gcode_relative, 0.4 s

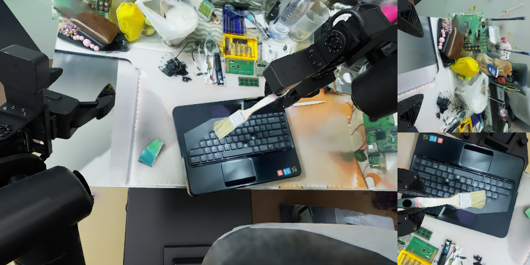R 364 -72 168, -3 5 -100, 89 46 -1, 19. L 373 341 178, 78 -21 -59, -25 -97 2, 92. Camera 141 212 707, 23 -19 -95, 1 -98 20

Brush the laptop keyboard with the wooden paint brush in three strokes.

T1 G91 G1 X-19.0 Y54.5 Z-6.9 A0.0 B0.0 C0.0 S12.1
